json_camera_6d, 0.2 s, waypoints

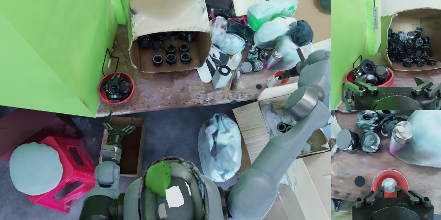R 612 -170 1292, -7 10 99, 95 -28 10, 22. L -205 13 1165, 11 -83 55, 99 10 -4, 103. Camera 1257, -1 -33 -94
{"right": {"position": [0.612, -0.170, 1.292], "rotation": [-0.292, -0.953, 0.080, 0.954, -0.285, 0.096], "gripper": 0.022}, "left": {"position": [-0.205, 0.013, 1.165], "rotation": [0.021, -0.547, -0.837, 0.994, 0.101, -0.041], "gripper": 0.103}}

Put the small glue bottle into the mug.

{"right": {"position": [0.610, -0.171, 1.294], "rotation": [-0.292, -0.953, 0.079, 0.954, -0.285, 0.089], "gripper": 0.038}, "left": {"position": [-0.205, 0.013, 1.165], "rotation": [0.021, -0.547, -0.837, 0.994, 0.101, -0.041], "gripper": 0.103}}
